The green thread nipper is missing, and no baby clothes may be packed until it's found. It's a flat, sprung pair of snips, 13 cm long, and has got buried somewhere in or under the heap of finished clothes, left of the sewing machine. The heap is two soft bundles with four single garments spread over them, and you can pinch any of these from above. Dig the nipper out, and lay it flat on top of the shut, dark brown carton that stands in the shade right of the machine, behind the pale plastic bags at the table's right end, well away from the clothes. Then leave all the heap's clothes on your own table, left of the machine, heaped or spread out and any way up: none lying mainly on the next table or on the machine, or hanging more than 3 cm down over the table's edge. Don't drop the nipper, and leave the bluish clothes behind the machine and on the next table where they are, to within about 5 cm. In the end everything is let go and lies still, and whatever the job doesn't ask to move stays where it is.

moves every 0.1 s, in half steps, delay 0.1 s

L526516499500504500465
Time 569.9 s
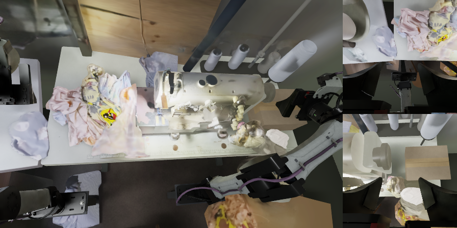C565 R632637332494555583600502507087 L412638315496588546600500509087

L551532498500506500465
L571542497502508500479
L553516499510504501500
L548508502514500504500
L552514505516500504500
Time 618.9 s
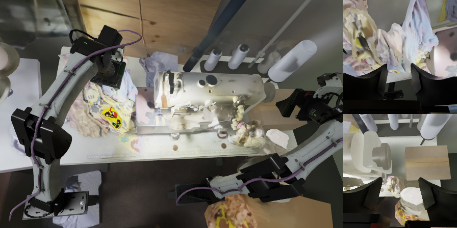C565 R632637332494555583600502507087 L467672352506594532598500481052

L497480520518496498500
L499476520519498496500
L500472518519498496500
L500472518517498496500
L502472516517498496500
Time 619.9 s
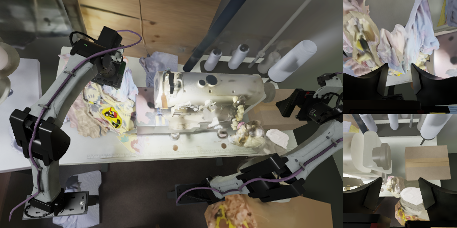C565 R632637332494555583600502507087 L467673355507593537598500482052

L496480499
L497482496
L495490493
L497500494
L497504494
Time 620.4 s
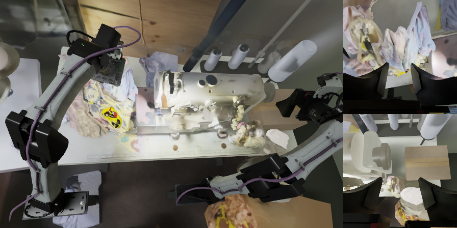C565 R632637332494555583600502507087 L467670356507591541598501482052

L499506494
L499506494
L499506494
L499506494
L499504496
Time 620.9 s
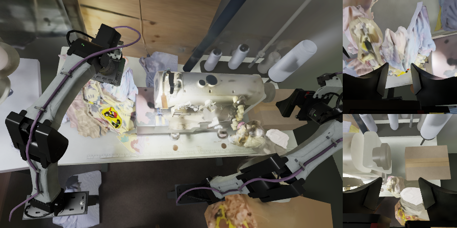C565 R632637332494555583600502507087 L467670356507591541598501483052

L499504496
L499502496
L499502496
L499502496
L501502496
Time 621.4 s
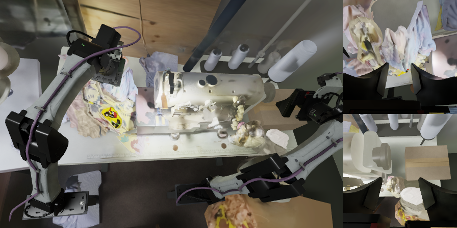C565 R632637332494555583600502507087 L467670356506591541598501483052

hold
hold
hold
hold
hold
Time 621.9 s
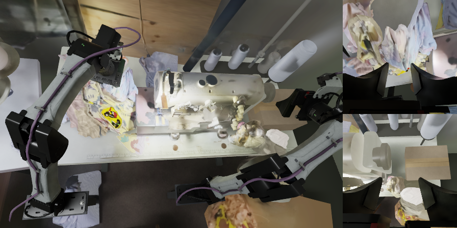C565 R632637332494555583600502507087 L467670355506591540598501483052

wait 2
L501506504
L501510508
L501514508
L503520510
L504524513
L504524517
L505526521
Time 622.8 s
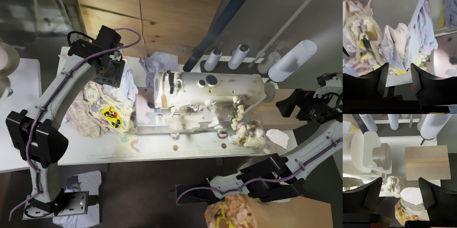C565 R632637332494555583600502507087 L466671354506592539598501483052

L507528523
L507530523
L507532525
L509536525
L509536525
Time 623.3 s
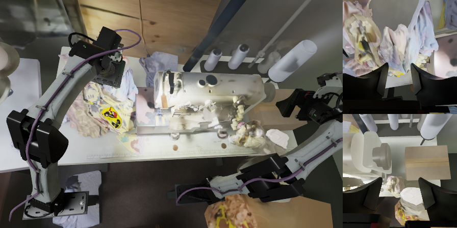C565 R632637332494555583600502507087 L467673355506592540598501483052

L507540525
L509544527
L507546527
L500500500
hold
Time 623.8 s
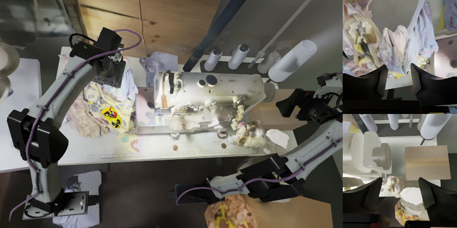C565 R632637332494555583600502507087 L467673356506591540598501483052

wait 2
L500512502
L500522502
L500522502500500500460
L502520502500500500460
L500524502498500502460
L502530502494500501478
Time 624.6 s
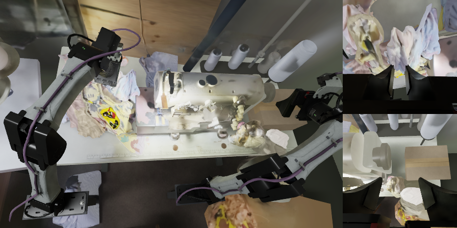C565 R632637332494555583600502507087 L467672356506590542599501483023

L502526502496500501478
L502526502496502501479
L500482516504502499490
L496436528512500498490
L495392542521502497490
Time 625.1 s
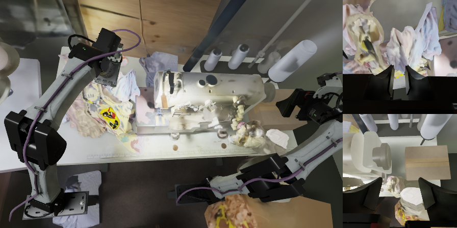C565 R632637332494555583600502507087 L467672356506590543599501483023

L492360549529502496490
L485350542529502496490
L478366529529502496490
L479426507516502500490
L480480485
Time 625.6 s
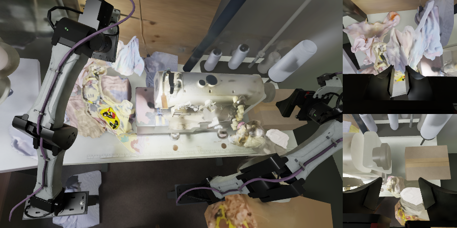C565 R632637332494555583600502507087 L467645368512577563599499483022

L488502486493502505490
L491498493
L494494499
L494490501
L496490503
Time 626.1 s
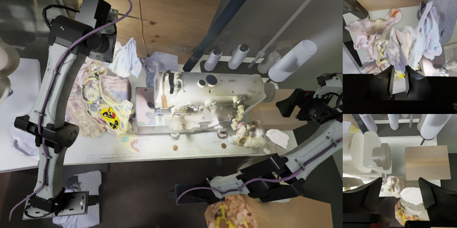C565 R632637332494555583600502507087 L466645366511579560598500483022

L496490503
L498496504
hold
hold
hold
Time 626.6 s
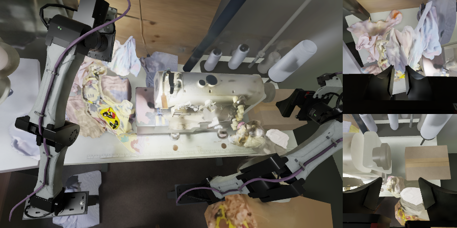C565 R632637332494555583600502507087 L465644366511578561598500482022

hold
hold
hold
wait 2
L494512528506502499490
L487524555510504497490
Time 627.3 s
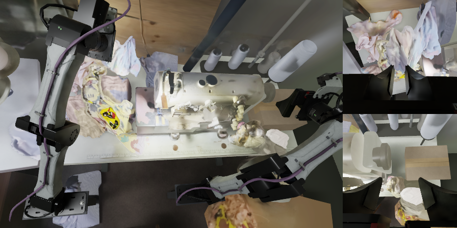C565 R632637332494555583600502507087 L465644366511578561598500482022

L482534578517506496490
L487526569517506494490
L494526566519510492490
L500518563513514494490
L507496553517514492490
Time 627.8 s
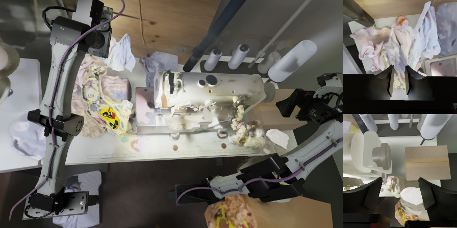C565 R632637332494555583600502507087 L459653377509577563598502483022

L511488544517510492490
L517492528513508494490
L520496521509508493490
L518492516509508493490
L518482514511506493490
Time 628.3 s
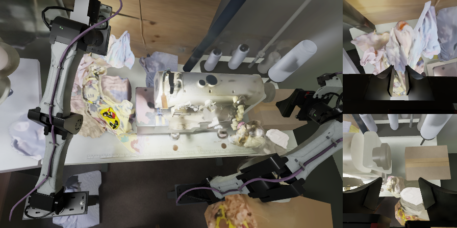C565 R632637332494555583600502507087 L458655382512575565598502480022

L514478514511504493490
L511480509509504495490
L507484505506502497490
L504488501
L500490498
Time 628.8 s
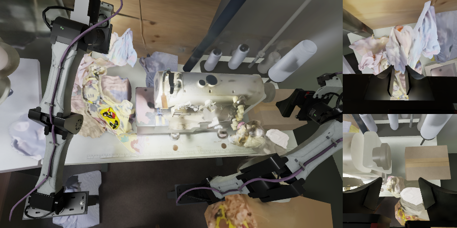C565 R632637332494555583600502507087 L460653384516572567597500478022

L500492498
L500492498
L500492498
L498492498
L498492498
L498492498
L498492498
L498492498
L498492498
L498490498
L498490498
L498490498
L498492498
L498492498
L498492498
L499496504
L500514516500502498490
L500540534499502496490
L497574554495504493490
L495614572491506493490
L490660579485508492490
L487702573477510491490
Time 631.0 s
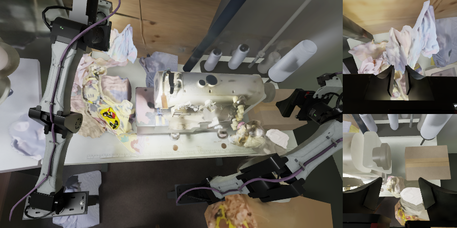C565 R632637332494555583600502507087 L460655390519569570597497477022

L487726557471512492490
L487700537477512489490
L491630525496512487490
L495566522510510485490
L499532520516508488490
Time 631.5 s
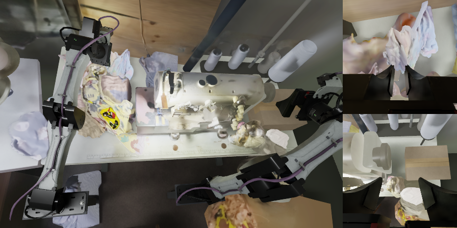C565 R632637332494555583600502507087 L455695396523582553596488475022

L502520514517506490490
L505514509515504492490
L505510507515504494490
L503510506515502494490
L501510504513502496490
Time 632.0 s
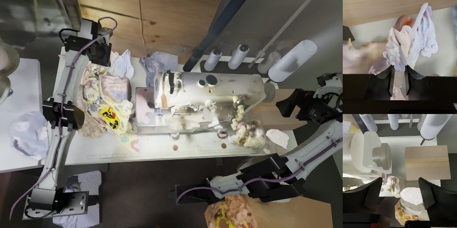C565 R632637332494555583600502507087 L455697398527580553595486472022

L498506500513500496490
L498502498512498498490
L499498496512498498490
L501498494512498498490
L501498494510498499490
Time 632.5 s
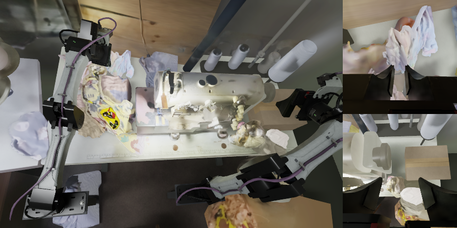C565 R632637332494555583600502507087 L455698399529579554595485471022

L501498492510498499490
L501498492510498499490
L501498492510498499490
L501498492510498499490
L501498492510498499490
L501498492510498499490
L501498492510498499490
L501500492510498499490
L501500492510498499490
L501500494510498499490
L499498494510498499490
L501498494510498499490
L501500494510498499490
L501498494510498499490
L501500494510498497490
L501500494510498499490
L501498494510498497490
L501498494510498497490
L501500494510498497490
L501500494510498497490
L499500494510498497490
L499500494510498497490
L501498494510498497490
L501498494510498497490
L499500494510498497490
L501500494510498497490
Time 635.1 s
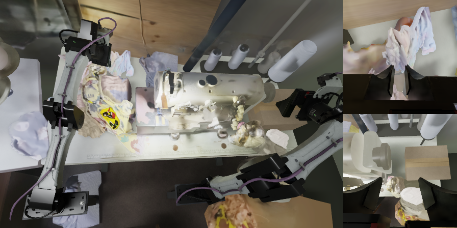C565 R632637332494555583600502507087 L455698399529579554595485471022

L499500494510498497490
L501500494510498497490
L501500494510498497490
L499500494510498497490
L501500494510498497490
L501500494510498497490
L501500494510498497490
L501500494510498497490
L501500494510498497490
L501500494510498497490
L501498494510498497490
L499500494510498497490
L499500494510498497490
L499500494510498497490
L499500494510498497490
L499498494510498497490
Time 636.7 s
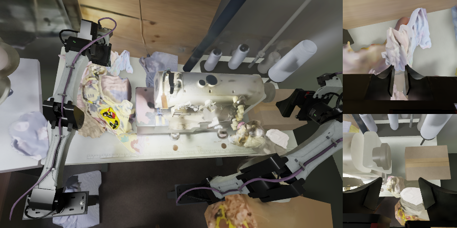C565 R632637332494555583600502507087 L455698399529579554595485471015

L499500494510498497492
L499500494510498497492
L500496500500500500492
hold
hold
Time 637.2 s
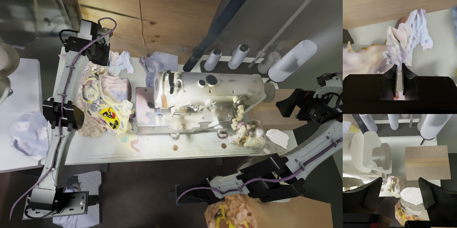C565 R632637332494555583600502507087 L455698399529579554595485471009

hold
hold
hold
hold
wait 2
L502522516502500500492
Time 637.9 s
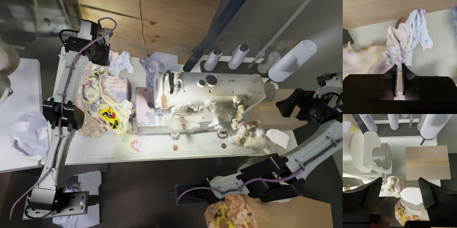C565 R632637332494555583600502507087 L455698399529579554595485471009

L504544533506500501492
L502548529
L500556516
L499562504490500501540
L498566500488500502540
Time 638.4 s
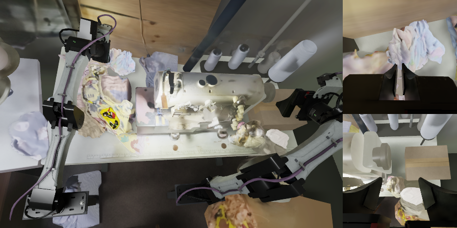C565 R632637332494555583600502507087 L456696404529574560595487470013

L499570492486500502533
L498574486482500502500
L496576481480500501500
L496578481479500503500
L499576480479500503500
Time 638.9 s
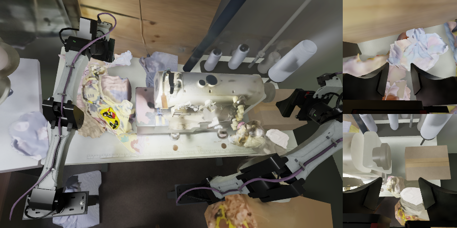C565 R632637332494555583600502507087 L456694406530572563594487470050

L499576480480500501500
L496566483482500502500
L498560484484500502500
L497506473486500502500
L496434469
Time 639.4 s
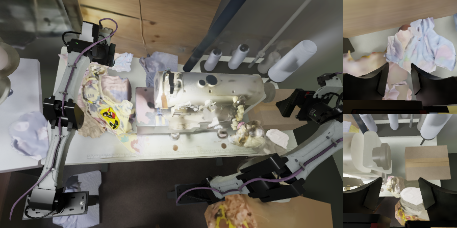C565 R632637332494555583600502507087 L456702404529577557595486471050

L495382461502500500500
L497318461514500500500
L497322473518500498500
L498358482516500498500
L495360473516500498500
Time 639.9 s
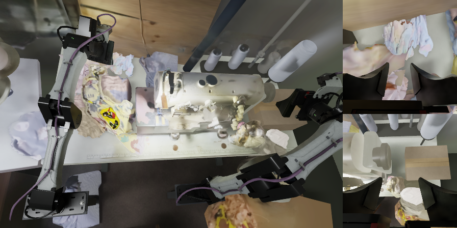C565 R632637332494555583600502507087 L455691399529578556595486471051

L495348459514500498500
L495364461512500500500
L496332451518500498500
L497364459516500498500
L495362447512500498500
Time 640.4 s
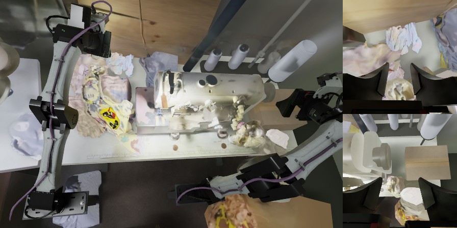C565 R632637332494555583600502507087 L455674396529574561595487470051

L496396455508500499500
L495418461
L498432471506500499500
L497448479
L498454482
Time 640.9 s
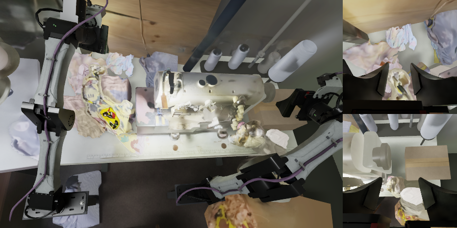C565 R632637332494555583600502507087 L455665392530572562595487470051

L498450484506500499500
L500450484508500499500
L500460488
L501482492
hold
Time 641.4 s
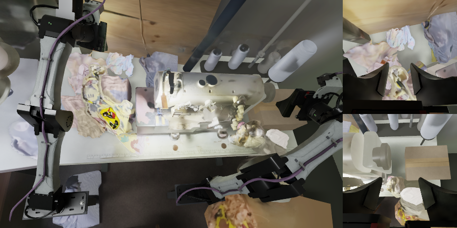C565 R632637332494555583600502507087 L454658390530570565594488469051

L500508502
L501534508494500501500
L501558508486500502500
L501552508488500500500
L501528508
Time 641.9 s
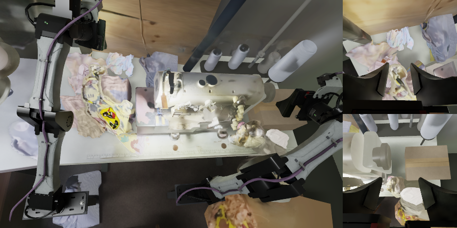C565 R632637332494555583600502507087 L454656389530570565594488469051

L499500508
L501484504506500499500
L500476500506500499500
L500478500
L500480500
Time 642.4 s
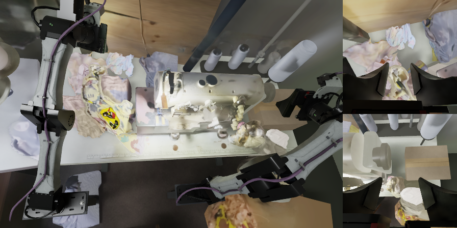C565 R632637332494555583600502507087 L454661390530572563594488470051

L502482500
L502478500
L500466500510500499500
L500464502510500499500
L500474502508500499500
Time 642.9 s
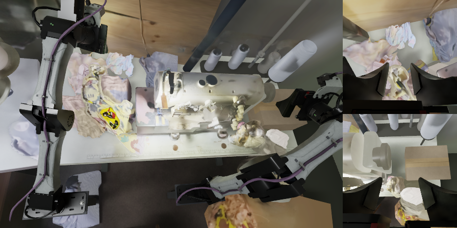C565 R632637332494555583600502507087 L454661390530572562595488470051

L500488502
L502496502
L502508498
L503540492486500502500
L504546486481498504500
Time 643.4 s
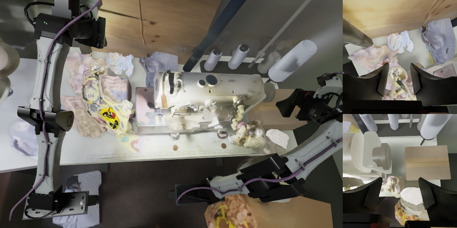C565 R632637332494555583600502507087 L454653390530566569594489469051

L504546482479498503500
L507522475485496504500
L511502465487494504500
L514494451487494506500
L514496439485494508500
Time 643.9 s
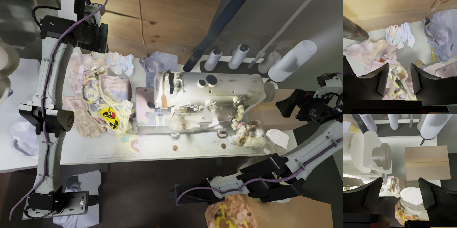C565 R632637332494555583600502507087 L456661388529573562595487471051

L509498429485492510500
L506518422481492510500
L501566411468490512500
L496578403468488514500
L495574395474488515500
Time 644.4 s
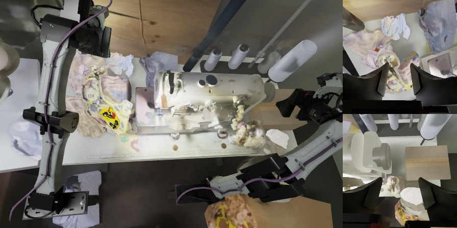C565 R632637332494555583600502507087 L459655377525578557596489473051

L492574386480488514500
L488578369482488516500
L485584351484488516500
L483592333484490516500
L475602313486490516500
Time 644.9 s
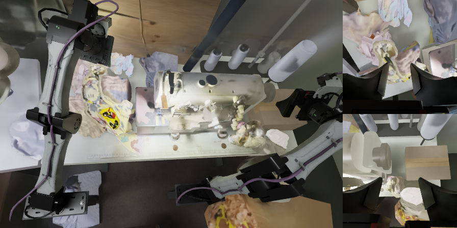C565 R632637332494555583600502507087 L460659370519586548597491477051

L470598323488490515500
L463606304488490515500
L458602309490490513500
L458600311490492513500
L460592311495492511500
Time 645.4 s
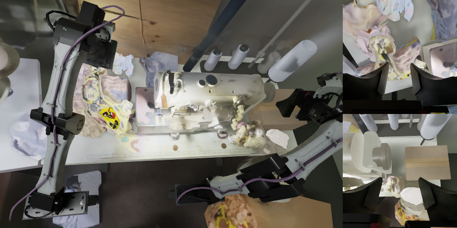C565 R632637332494555583600502507087 L461662367515589544598494479051

L463578314499494508500
L465562314503496506500
L462568292501496506500
L460568291501496506500
L460568291501496506500
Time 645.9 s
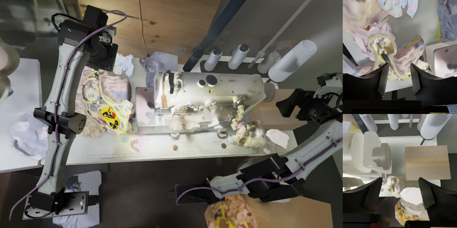C565 R632637332494555583600502507087 L461666367512591540598496480051

L460566291501496504500
L454562292503496504500
L450556294504494502500
L448554294504496502500
L450554292504496502500
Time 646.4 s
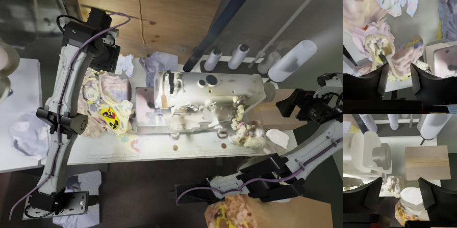C565 R632637332494555583600502507087 L462668367511591539598497480051

L450554292504496502500
L450554292504496502500
L450552292504496502500
L450552292504496502500
L452552292504496502500
L452552292504496502500
L452552292504496502500
L452552292504496502500
L452552292504496502500
L452552292504496502500
L452552292504496502500
L452552292504496502500
L452552292504496502500
L452552292504496502500
L452552292504496502500
L452552292504496502500
L452552292504496502500
L452552292504496502500
L452552292504496502500
L452552292504496502500
L452552292504496502500
L452552292504496502500
L452552292504496502500
L452552292506496503500
L452552292504496502500
L452552292504496502500
L448562274503496504500
L446568259501494506500
L443572251501494506500
L443574249499494506500
L443574249499494506500
L443574249499494506500
L443574249499494506500
L443574249499494506500
L443574249499494506500
L443574249499494506500
L443574249499494506500
L443574249499494506500
L443574249499494506500
L443574249499494506500
L443574249499494506500
L443574249499494506500
L443574249499494506500
L443574249499494506500
L443574249499494506500
L443574249499494506500
L443574249499494506500
L443574249499494506500
L443574249499494506500
L443574249499494506500
L443574249499494506500
L443574249499494506500
L443574249499494506500
L443574249499494506500
L443574249499494506500
L443574249499494506500
L496498487494500501500
L496494485492500503500
L493496475488500502500
L492496467485500504500
L490490464490500503500
L488494452485500504500
L481498427481500506500
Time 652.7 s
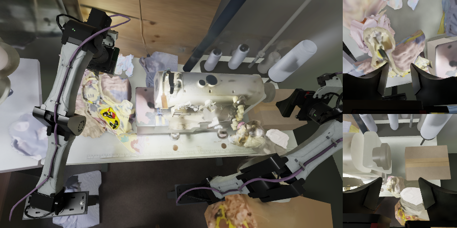C565 R632637332494555583600502507087 L461668363509593534598497480051

L476496404481500506500
L477496412
L489494458525498495500
L502510502533498494500
L506528519535496494500
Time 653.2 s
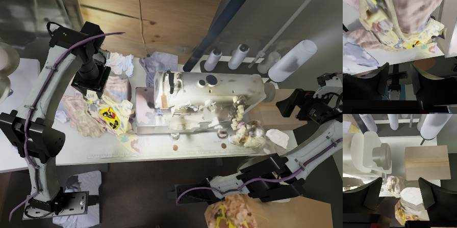C565 R632637332494555583600502507087 L454666337503599511598499481051

L507540523535496496500
L506542517531496496500
L510540532535498496500
L516540550537498495500
L515546554533500494500
